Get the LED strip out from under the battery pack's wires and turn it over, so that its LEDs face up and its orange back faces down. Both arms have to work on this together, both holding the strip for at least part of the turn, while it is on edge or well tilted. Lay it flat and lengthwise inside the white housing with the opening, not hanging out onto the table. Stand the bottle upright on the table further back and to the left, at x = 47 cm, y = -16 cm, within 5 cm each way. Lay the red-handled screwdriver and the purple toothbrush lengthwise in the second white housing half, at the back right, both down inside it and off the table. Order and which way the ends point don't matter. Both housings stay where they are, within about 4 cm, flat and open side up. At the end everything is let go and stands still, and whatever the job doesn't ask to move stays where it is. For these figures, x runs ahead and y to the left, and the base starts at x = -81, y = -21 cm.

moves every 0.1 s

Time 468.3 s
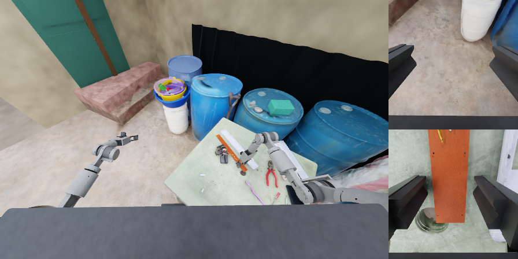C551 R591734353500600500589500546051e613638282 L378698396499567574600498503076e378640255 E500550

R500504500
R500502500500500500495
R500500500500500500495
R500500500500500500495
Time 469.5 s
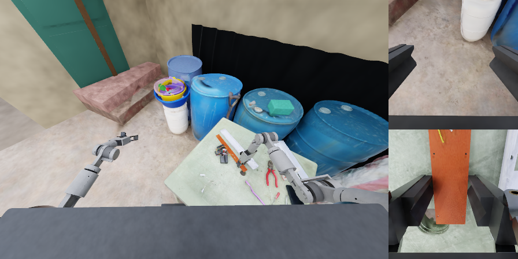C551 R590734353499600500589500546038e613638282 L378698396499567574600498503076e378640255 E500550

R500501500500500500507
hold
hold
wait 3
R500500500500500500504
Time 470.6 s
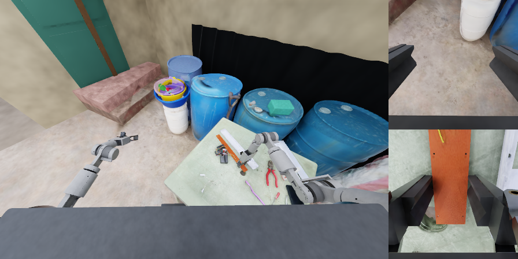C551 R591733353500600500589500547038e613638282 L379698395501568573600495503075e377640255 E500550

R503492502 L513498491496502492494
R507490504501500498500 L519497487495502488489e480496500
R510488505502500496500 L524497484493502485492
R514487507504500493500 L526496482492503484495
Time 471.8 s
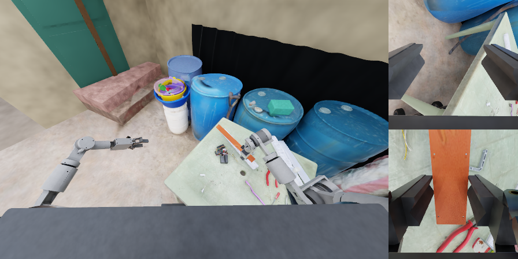C551 R594705361533588534572453552038e612640274 L413691374560565547571430506062e362636258 E500550

R466483505512481494500 L528494482491503483500
R466485503512481494500 L527493483492503483500
R466484504513481494500 L527494482492503483500
R465485503512481494500 L527494482492502483500
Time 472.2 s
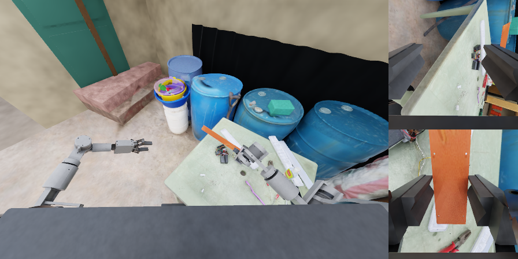C551 R579698363527576559550437559038e614641266 L424688366577552536551415512062e362637260 E500550

R465485503512480493500 L528493483492502482500
R465484504512480494500 L528494483492503482500
R465484503512481494500 L528493483492503483500
R466484504513481494500 L528492483492503483500
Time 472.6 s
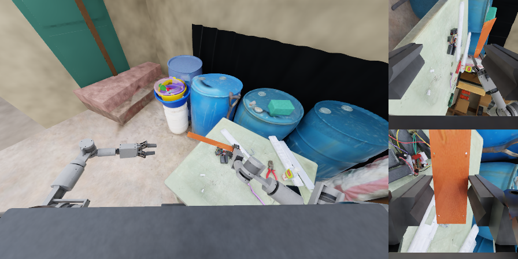C551 R564691364513561578526422557038e619642262 L437685359590533528528406521062e367638263 E500550

R465484504513481494500 L528493483492503482500
R465484503512481493500 L527493483492503482500
R466484504512481493500 L527492483492503483500
R471486504511483495500 L524493486493502485500
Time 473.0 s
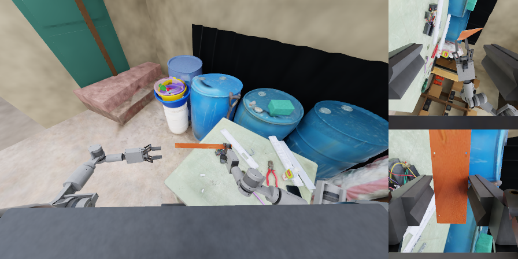C551 R549684365494546589503411546038e625641263 L448683351597512521505405532062e373639267 E500550

R474488503510485496500 L521494488494502487500
R482492502507490497500 L515496492495501491500
R489495501504494498500 L509497495497501494500
R495498501502497499500 L504499497499501497500
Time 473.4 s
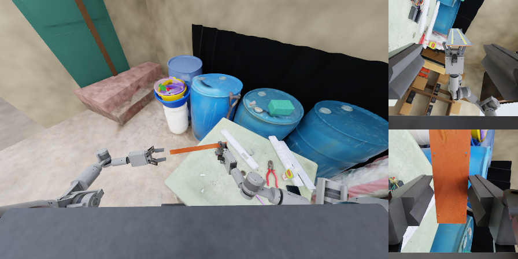C551 R542681366483538591494407537038e629640265 L454681348598501519494408538062e376639270 E500550

hold
hold
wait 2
L503499502
L506498503
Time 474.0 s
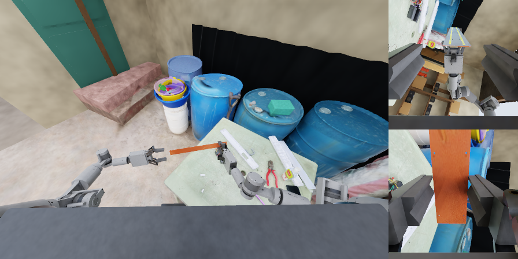C551 R541681366483537591494407537038e629640266 L455681348598500519493408537062e377639271 E500550

L513498504
L519498505
L524498505501500500494
L528498506501500500494
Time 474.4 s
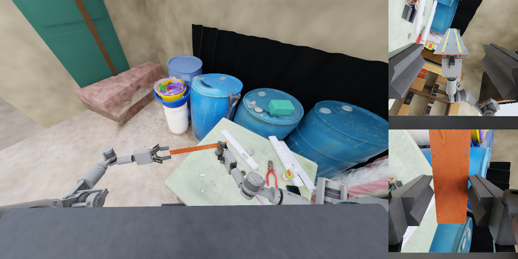C551 R541681366483537591494407537038e629640266 L463679351598500519493407537058e381639271 E500550

L525499505500500500489
L521500504500500500492
L513501502500500500495
L507500501
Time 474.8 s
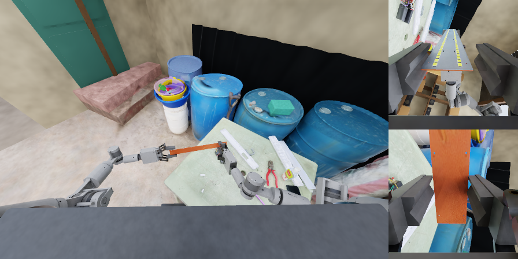C551 R541681366483537591494407537038e629640266 L470679352598500519493407536048e386640272 E500550

L503501500500500500494
L501501500500500500494
L500500500500500500489
L500500500500500500489
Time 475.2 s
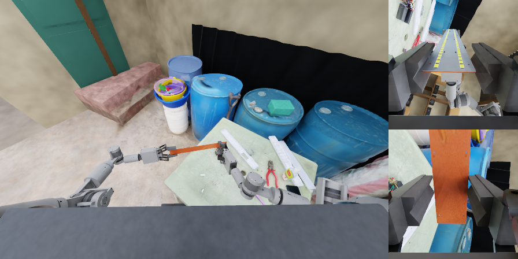C551 R541681366483537591494407537038e629640266 L471679352598500519493407536036e386640273 E500550

L501501500499500500489
L501501500499500500489
L500500500500500500489
L500500500500500500494
